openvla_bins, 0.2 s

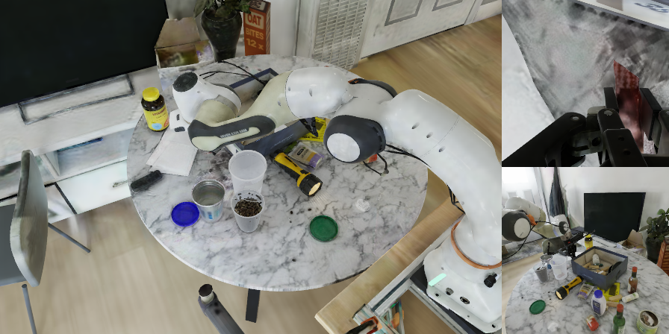R -129 -58 1334, 12 47 87, 77 51 -38, 23. Camera 1091, 0 -61 -79

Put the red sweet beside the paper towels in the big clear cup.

139 115 97 115 119 134 0
